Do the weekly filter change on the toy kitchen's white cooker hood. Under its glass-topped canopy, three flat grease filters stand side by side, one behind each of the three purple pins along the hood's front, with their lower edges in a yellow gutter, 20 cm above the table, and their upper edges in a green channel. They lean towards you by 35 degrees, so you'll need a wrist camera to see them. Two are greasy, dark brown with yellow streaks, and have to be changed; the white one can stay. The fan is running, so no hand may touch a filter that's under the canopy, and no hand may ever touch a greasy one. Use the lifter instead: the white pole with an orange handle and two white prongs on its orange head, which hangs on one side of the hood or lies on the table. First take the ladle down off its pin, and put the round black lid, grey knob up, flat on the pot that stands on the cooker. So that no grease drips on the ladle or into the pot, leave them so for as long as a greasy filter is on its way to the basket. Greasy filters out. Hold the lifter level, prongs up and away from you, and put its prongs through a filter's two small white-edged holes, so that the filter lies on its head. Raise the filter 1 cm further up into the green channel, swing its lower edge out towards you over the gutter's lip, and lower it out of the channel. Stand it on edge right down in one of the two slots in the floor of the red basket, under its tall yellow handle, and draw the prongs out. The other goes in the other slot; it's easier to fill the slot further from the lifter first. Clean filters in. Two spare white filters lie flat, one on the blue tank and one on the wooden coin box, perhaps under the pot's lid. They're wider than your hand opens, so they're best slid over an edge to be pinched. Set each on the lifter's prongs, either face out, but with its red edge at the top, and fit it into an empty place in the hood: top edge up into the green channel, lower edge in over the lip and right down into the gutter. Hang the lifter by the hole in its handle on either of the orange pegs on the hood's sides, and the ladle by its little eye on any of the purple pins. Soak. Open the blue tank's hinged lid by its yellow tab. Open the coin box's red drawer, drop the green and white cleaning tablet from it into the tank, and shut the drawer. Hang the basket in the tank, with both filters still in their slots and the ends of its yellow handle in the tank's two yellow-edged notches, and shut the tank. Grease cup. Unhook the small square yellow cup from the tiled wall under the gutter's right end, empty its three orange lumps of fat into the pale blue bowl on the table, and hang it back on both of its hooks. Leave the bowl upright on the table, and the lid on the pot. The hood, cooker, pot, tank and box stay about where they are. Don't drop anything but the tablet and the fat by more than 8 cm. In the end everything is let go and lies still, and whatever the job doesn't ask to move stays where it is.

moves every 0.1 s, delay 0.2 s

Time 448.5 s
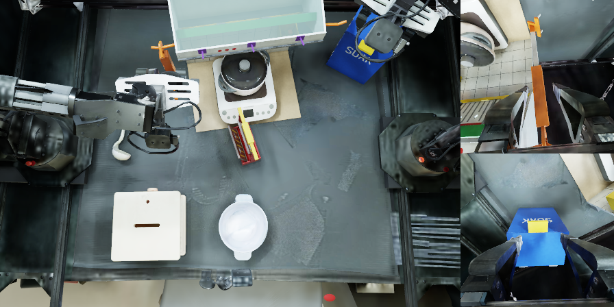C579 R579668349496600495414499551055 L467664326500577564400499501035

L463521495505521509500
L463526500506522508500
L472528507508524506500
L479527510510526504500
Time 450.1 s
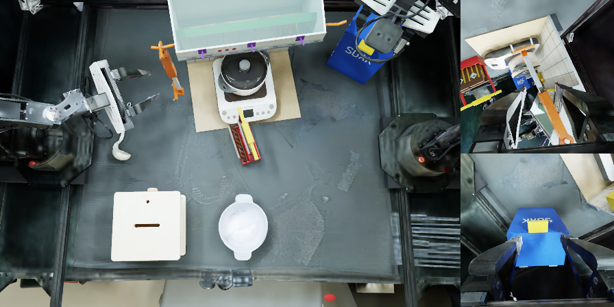C579 R579668349496600495414499551055 L459681327576547545474460588042

L498520485512526516500
L498519486512526518500
L498516486512528518500
L499515485512529517500
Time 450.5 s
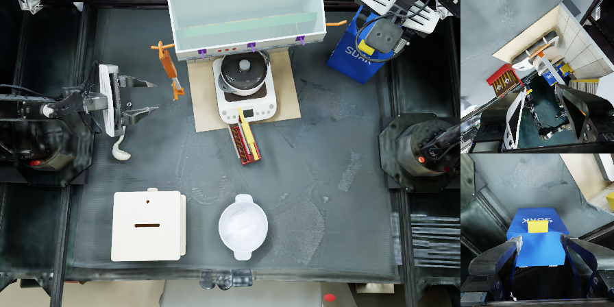C579 R579668349496600495414499551055 L459686321579555526510445583042

L497513486509528517500
L495513487507526518500
L489514491507525521500
L485516494508524523500
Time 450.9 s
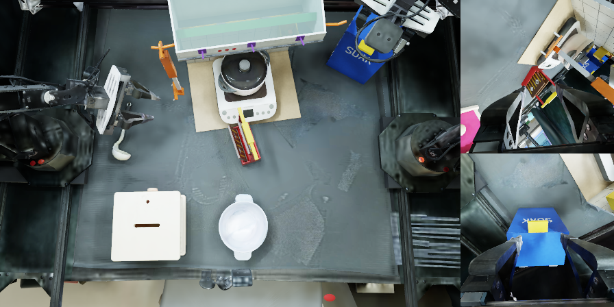C579 R579668349496600495414499551055 L458689316573568508549441564042

L479516500509522526500
L475516504509520527500
L474514505509522528500
L474512504508523528500
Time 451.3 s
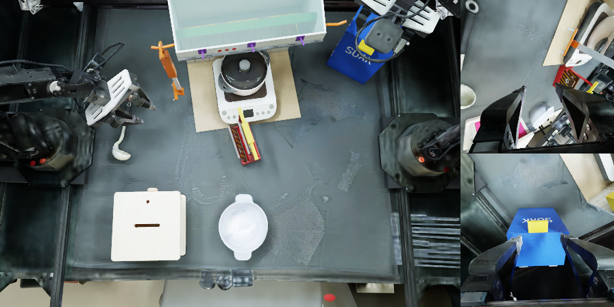C579 R579668349496600495414499551055 L451693314552586498579453539042

L472508505506522528500
L470506505505521529500
L474509506504517526500
L478512505503514522500
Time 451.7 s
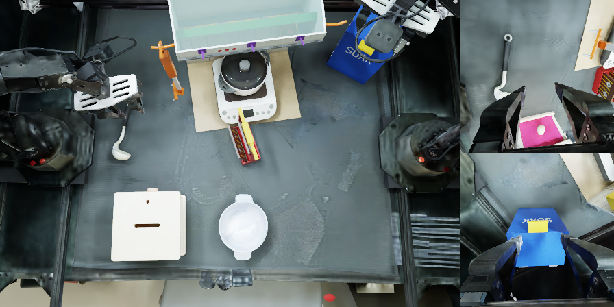C579 R579668349496600495414499551055 L441696316520598497597481512042

L485521503502508514500
L489529499500504509500
L492524497499502505500
L494514497499501503500
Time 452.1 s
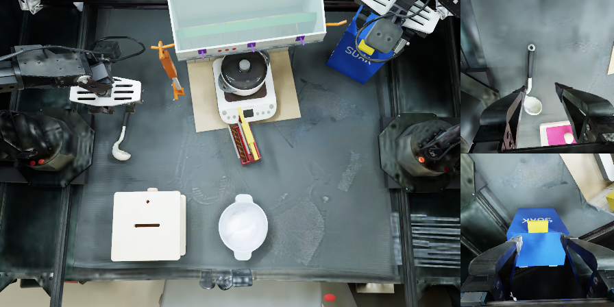C579 R579668349496600495414499551055 L435701318502600499600498500042

L495507497
L496504497
L496504497
L496504497
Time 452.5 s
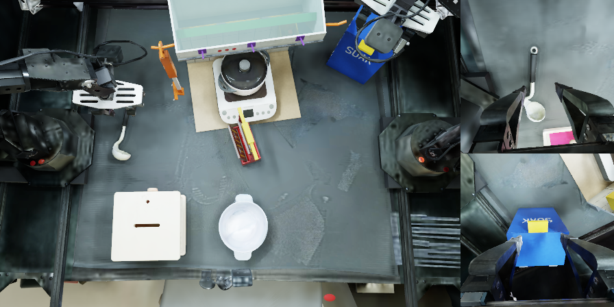C579 R579668349496600495414499551055 L435703318501600499600499500042

L496504497
L496504497
L496504497
L497505497
L497505498
L497504498
L497504498
L497504498
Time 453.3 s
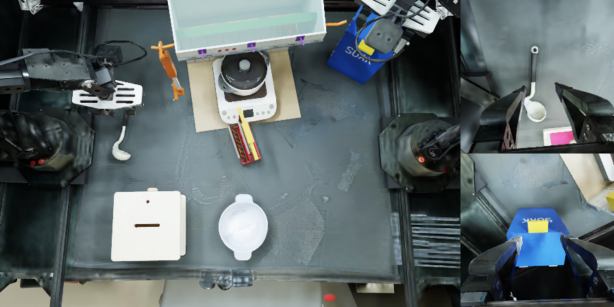C579 R579668349496600495414499551055 L434703318501600499600499500042

L497504498
L498503498
L497504498
L497504498
L498503498
L498503498
L498503498
L498503498
L498503498
L497504498
L498503498
L498503498
L498504498
L498503498
L498503498
L494511499499502502496
L490520499499504503500
L489525498499505503493
L489526498499505503495
L491522498499504502500
L492519498499502502500
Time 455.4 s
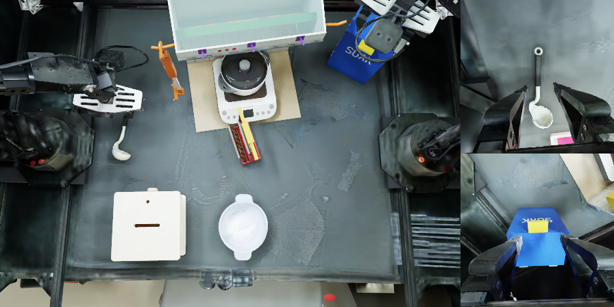C579 R579668349496600495414499551055 L432709317499600498600501492035

L494516498
L495516498
L495515499
L496515499
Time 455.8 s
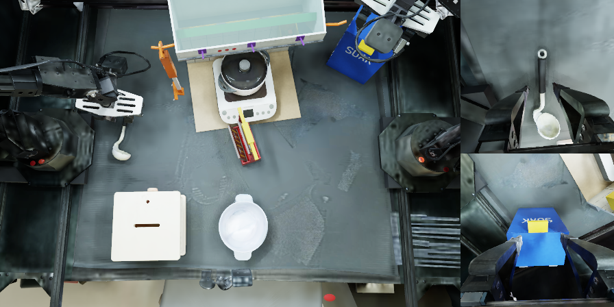C579 R579668349496600495414499551055 L431714317499600498600501490035

L495511499499499502466
L495507499499499502466
L495505499499499502480
L495504499499499502491
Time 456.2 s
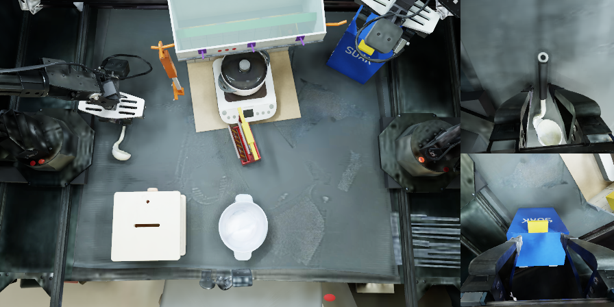C579 R579668349496600495414499551055 L431717317499600498600501490009

L495504499499499502492
L495504499499499502492
L499490499500500500492
L504477500500500499492
L504468499501500500492
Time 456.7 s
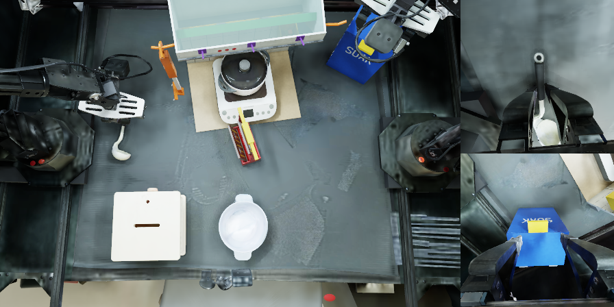C579 R579668349496600495414499551055 L431716317499600498600501490009

L506466498501500501492
L507468492505500508492
L509472487509500514492
L513470483515502515492
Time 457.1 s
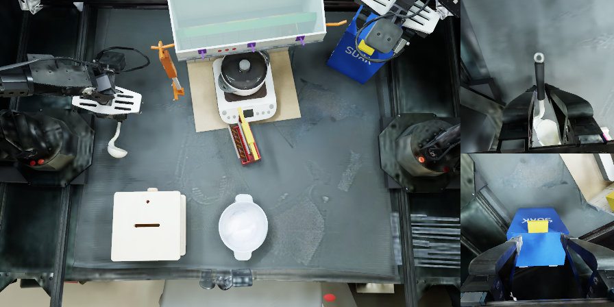C579 R579668349496600495414499551055 L432705317496600501600504491009

L515469484519501514492
L519465488525500512492
L524462491529500509492
L532459494532501506492
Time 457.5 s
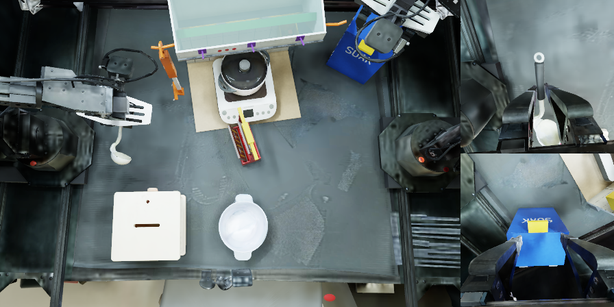C579 R579668349496600495414499551055 L437694311480595523597522494009

L538457497534502503492
L544457500534502501492
L548457502534503499492
L551458502533502498492
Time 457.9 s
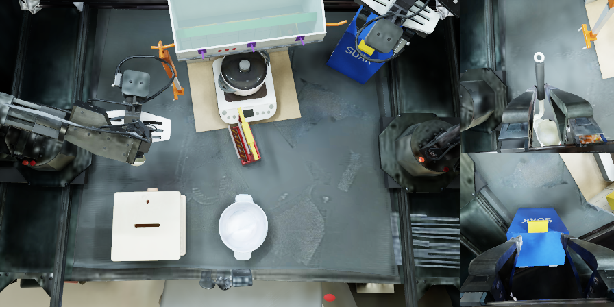C579 R579668349496600495414499551055 L450679310476578558596528502009

L552459502532501496492
L553459502531501495492
L553458502531501494492
L551457505530499492492
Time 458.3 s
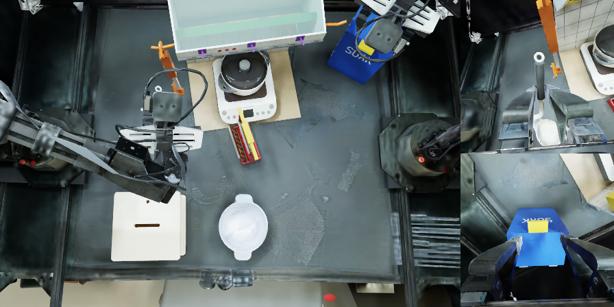C579 R579668349496600495414499551055 L468665311480551584597524509009

L550457507529498491492
L540466512524498490492
L531474517520498490492
L515489523512498494492
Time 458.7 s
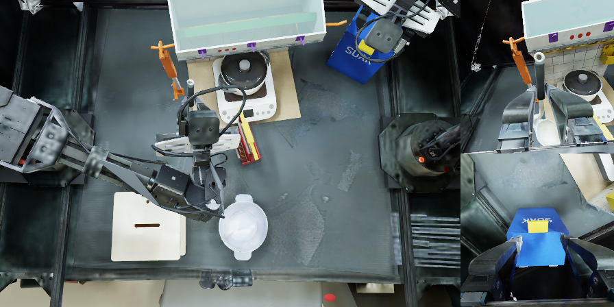C579 R579668349496600495414499551055 L486652312484521596598511514009

L503499526506498496492
L499501518502499498492
L498499510
L498498502
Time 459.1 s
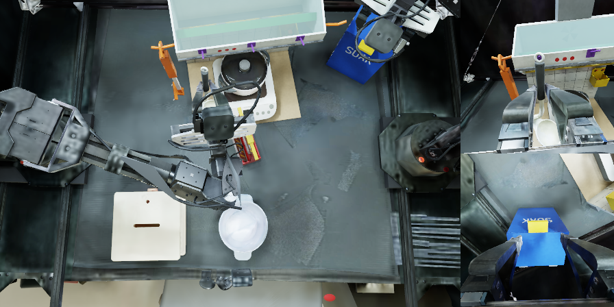C579 R579668349496600495414499551055 L490651320483513598599506516009

L499499498500501500492
L499499499
L498499499
L498498498
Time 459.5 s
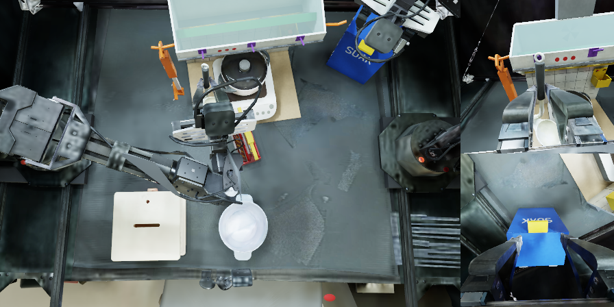C579 R579668349496600494414499551055 L490652320484512598599506516009

L498498499
L498497499
L499497498
L498497499
L498497499
L498497499
L498498499
L499498499
L499497499
L498497499
L498497499
L499497499
L499497500
L499497501
L499497500
L499497500
L499497500
L499498500
hold
L499498500
L499498500
L499498501
L499497504499500497492
L498496507499500495492
L498496505499500496492
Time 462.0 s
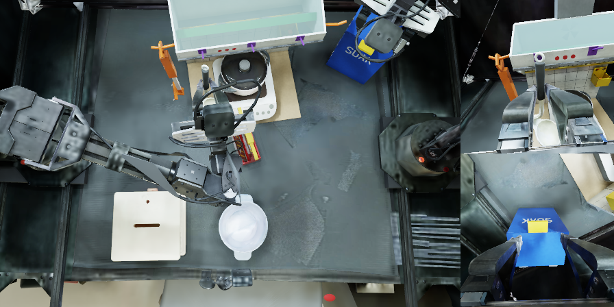C579 R579668349496600494414499551055 L490652320484512598599506515009

L498499506498500497492
L499500507498500497492
L499501509
L499502508
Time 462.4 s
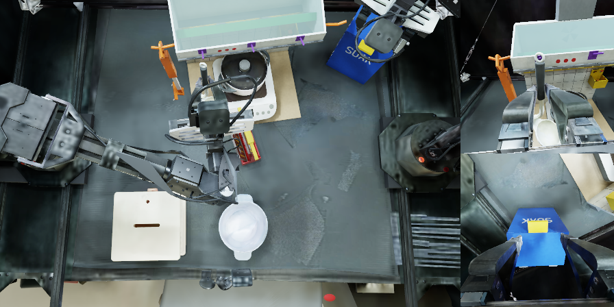C579 R579668349496600494414499551055 L489651320486515598599502513009

L499501507
L499500505
L499500501500500500492
L500501498
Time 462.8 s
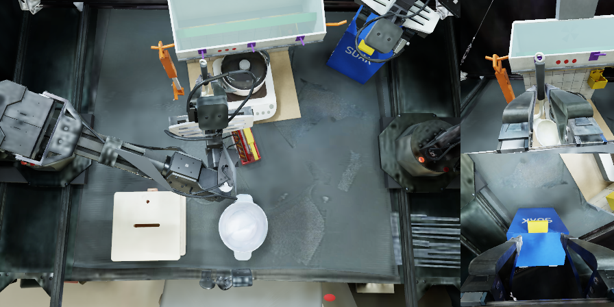C579 R579668349496600494414499551055 L489651322487515598599501513009

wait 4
L500502502
L500504504
L500504505
L500504506500500502492
L499503506
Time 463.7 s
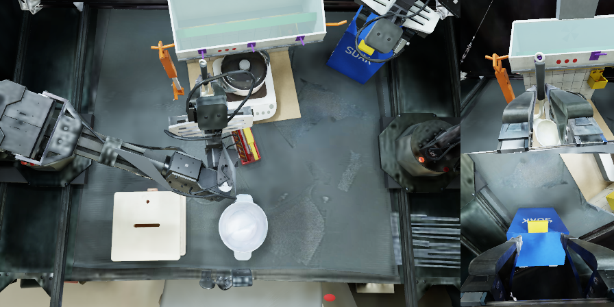C579 R579668349496600495414499551055 L489652322487515598599501513009

L499503506
L499504507
L499503507
L499502506
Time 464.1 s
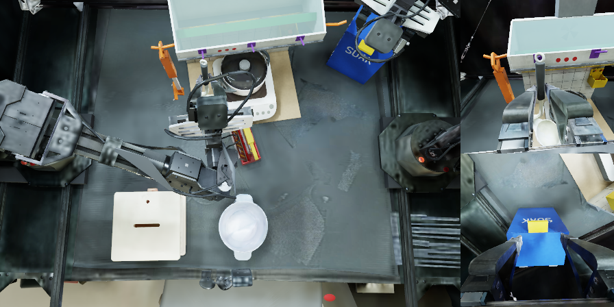C579 R579668349496600495414499551055 L489653322488515598599502512009

L499500503
L499499500500500500492
hold
hold
hold
hold
L499498501
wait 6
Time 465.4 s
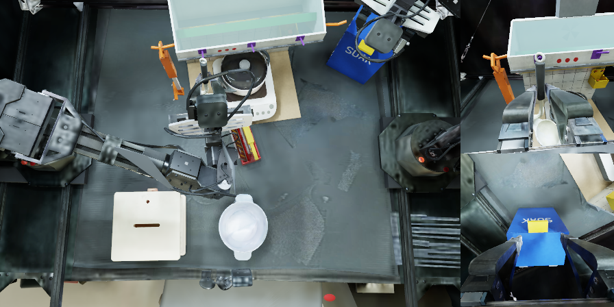C579 R579668349496600495414499551055 L489652323487515598599501513009

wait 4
L500502504500499501492
L499504508
L499505508500499502492
L499505508
L499505507
L499505507499499502492
L499505508
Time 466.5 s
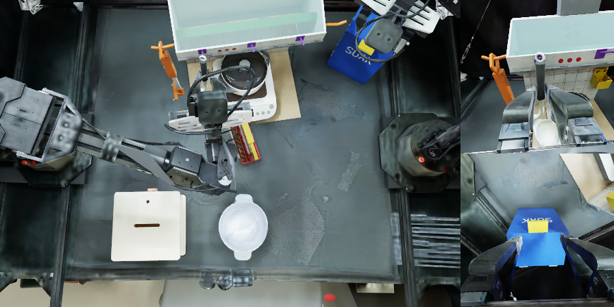C579 R579668349496600495414499551055 L489654325486515598599503513009

L499505509499499502492
L499504506
L499503504
L500500500
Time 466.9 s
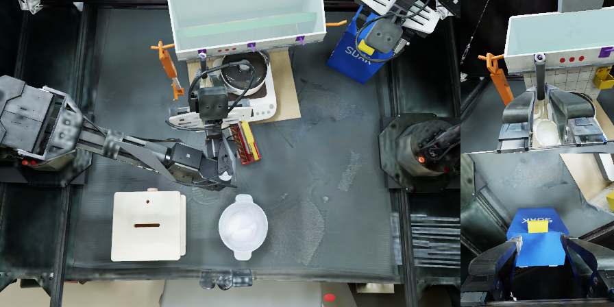C579 R579668349496600495414499551055 L488655327485516598599504514009

L501499496500501500492
L500499497
L501499498
L500499498
L500499498
hold
L501500498
L501500498
L501500498
L501500498
L501500498
L501501498
L501500498
L501500498
L501501498
L500501498
L501500498
hold
hold
L501500498
hold
L501500498
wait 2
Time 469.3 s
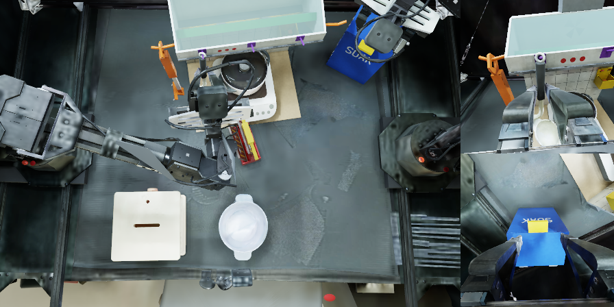C579 R579668349496600495414499551055 L488654327486516598599504514009

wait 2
L501502502506500500492
L502503503512501500492
L500505507515500500492
L499505509516500501492
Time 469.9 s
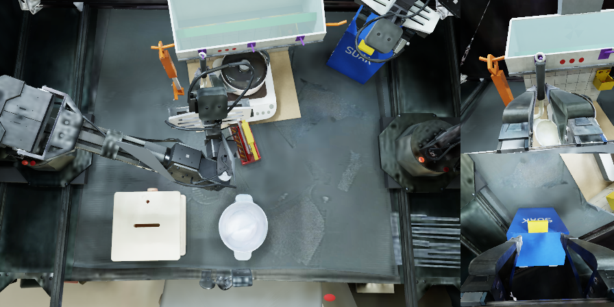C579 R579668349496600495414499551055 L488654327486511598599503514009

L499505507510500501532
L499505505505500502532
L498505505501499501524
L499505505501498501506
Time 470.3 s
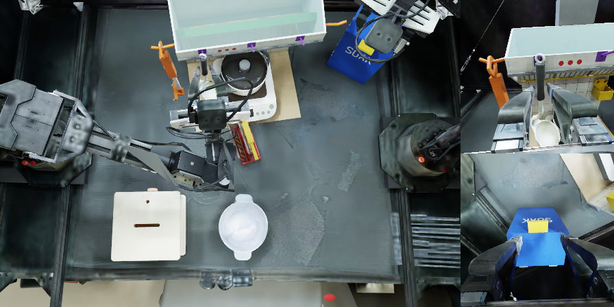C579 R579668349496600495414499551055 L489654328488498599599501512034

L499505504
L499506505
L499504504
L499504504
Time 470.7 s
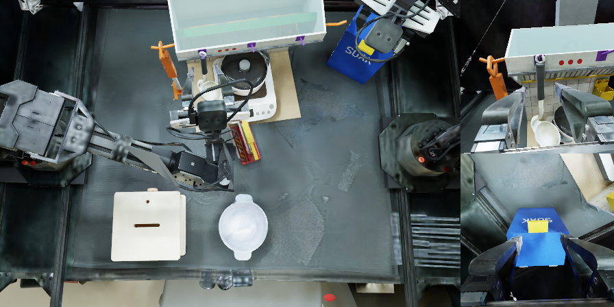C579 R579668349496600495414499551055 L489654328488497599599501512040

L499504504
L502503492500505500500
L504502479499512500500
L504502470498516500500
L502501466496517499500
L492509474486510501500
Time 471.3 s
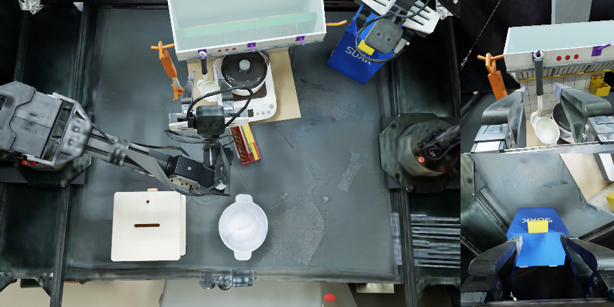C579 R579668349496600495414499551055 L490655323498498600600502502040

L482515484475504503500
L474520491468498503500
L470522495465496503500
L470523492465495502500
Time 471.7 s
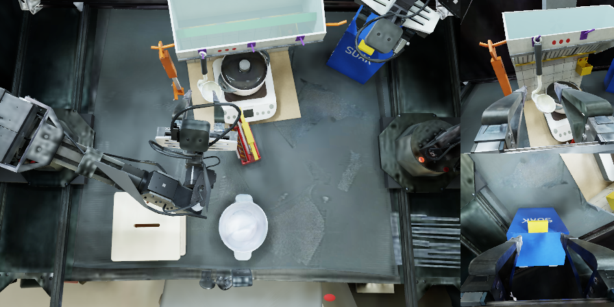C579 R579668349496600495414499551055 L485659315505522597600501494040

L470523488464495502500
L470523484464495502500
L470523482464496502500
L471522479464495501500
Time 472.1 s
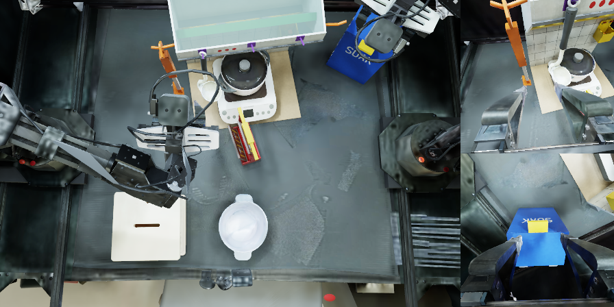C579 R579668349496600495414499551055 L475666311500561579600501499040

L471522478465494501500
L473522475464494501500
L473521474464494500500
L476521473465493500500
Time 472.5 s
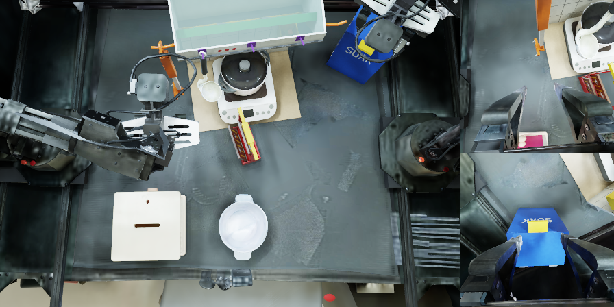C579 R579668349496600495414499551055 L465673303496588546600502505040

L478520471464493500500
L481521471464494500500
L485521471464495499500
L490521471464495498500
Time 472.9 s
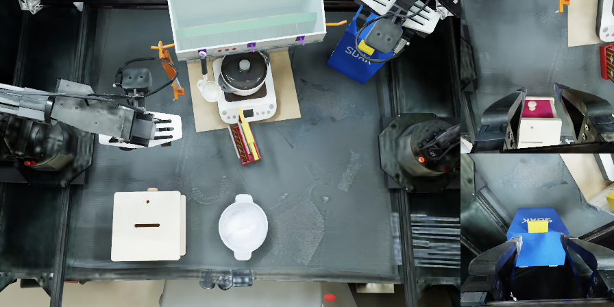C579 R579668349496600495414499551055 L457680294495600505599505510040

L493521471464495497500
L496521473465492495500
L498521475466490494500
L500523477474490495500
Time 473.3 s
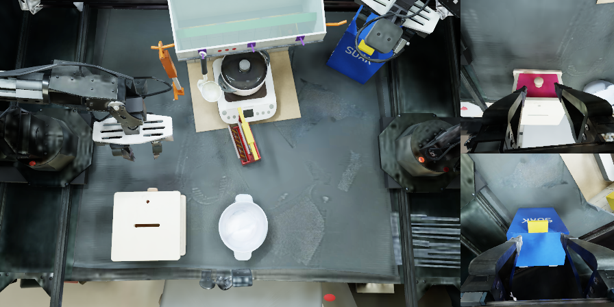C579 R579668349496600495414499551055 L453687284500593463599504511040

L502524479481491497500
L502525478489495499500
L501526478494497501500
L500519484497499502500
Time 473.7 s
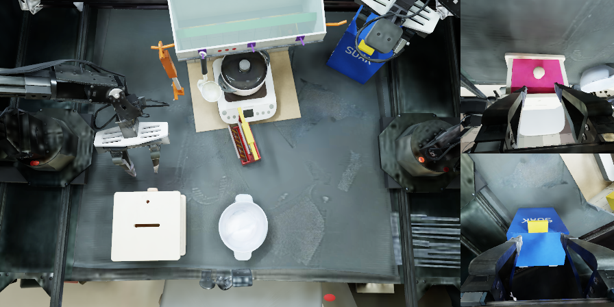C579 R579668349496600495414499551055 L453693277510581443598500518040

L499511490498499502500
L499505497
L498503499
L498502499
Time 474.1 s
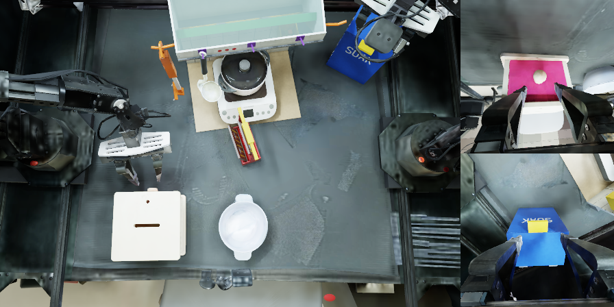C579 R579668349496600495414499551055 L454697274510580442598500518040

L498503499
L499503499
L499503499
L499503498
L500503499
L499503499
L499503499
L499503499
L499504498
R499509498499500500496 L499503499
R498516496 L499503499
R498516496 L500503499
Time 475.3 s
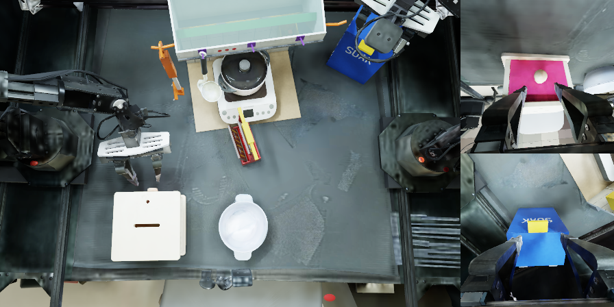C579 R579668349496600494414499551054 L453697274510580441598501518040

R498515496 L500503499
R499515495 L500503499
R499514496499501499500 L500503499
R499510497 L500503499
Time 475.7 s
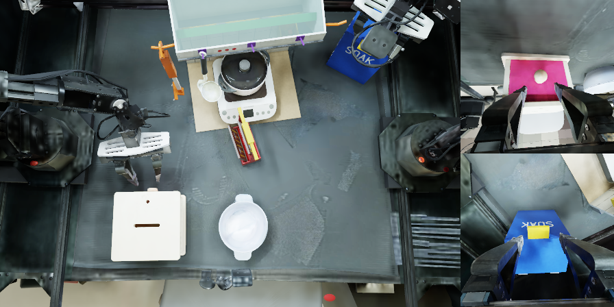C579 R578673348495600494414499551052 L453697274510580441598501518040

R499508498 L499503499
R499508498 L500503499
R499509497 L499503499
R500509497 L500503499
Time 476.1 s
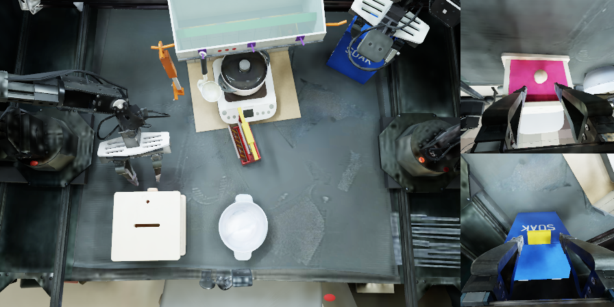C579 R578676348496600494415500552052 L453697274510580441598501518040

R500508497 L500503499
R499505498500499500495 L499504499
R499503498500499500495 L500503499
R499502499499500500495 L500503499
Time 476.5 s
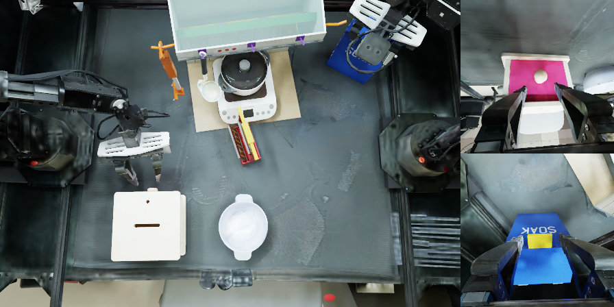C579 R578677348496600494415500552051 L453697274510580441598501518040

R499502498499500500495 L499504498
R499502498499500499495 L500503499
R499502498500499499495 L499503499
R500501499500499499495 L500503499
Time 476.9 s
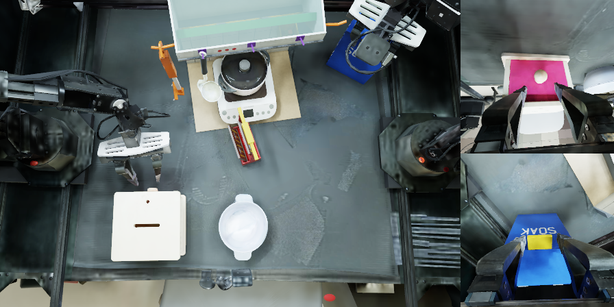C579 R578678347496600493415500552043 L453697274510580441598501518040

R499501499500499500495 L500503499
R499501499500500500495 L499504499
R500501499500500500495 L499503499
R499501500500500500495 L500503499
